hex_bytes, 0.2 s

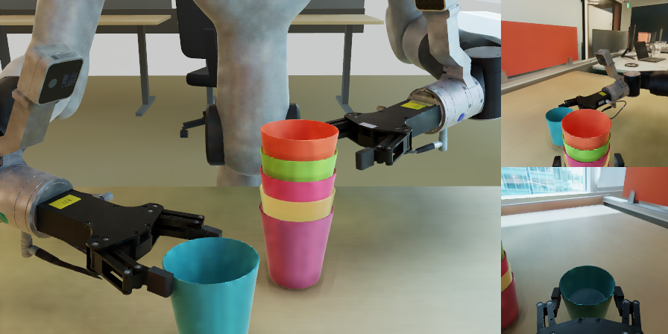R -56 212 381, 90 13 -42, -42 0 -91, 69. L 94 168 533, -81 15 -57, -57 0 82, 69. Camera 305, 0 34 94, 100 0 0

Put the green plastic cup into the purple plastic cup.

7B980080580080080029882B8058C0800800800000
